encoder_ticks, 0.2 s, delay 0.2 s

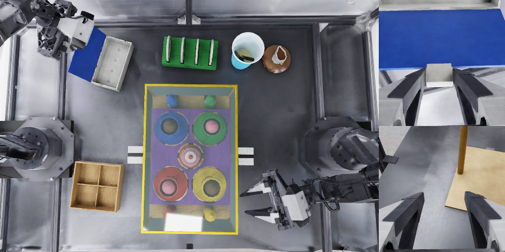R joints 40 -13 70 39 -39 -22, -150 -157 137, -25 89 -38, 96 27 0, 40. L joints 68 -1 24 -1 67 86, 307 339 131, -1 -2 -100, -96 29 1, 26. Camera -2 -7 865, 9 1 -100, 0 -100 -1
2498,1904,2841,2490,1600,1794,40,2819,2039,2319,2035,2806,3027,26

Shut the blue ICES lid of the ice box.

2498,1904,2841,2490,1600,1794,40,2794,2038,2307,2043,2818,2998,23
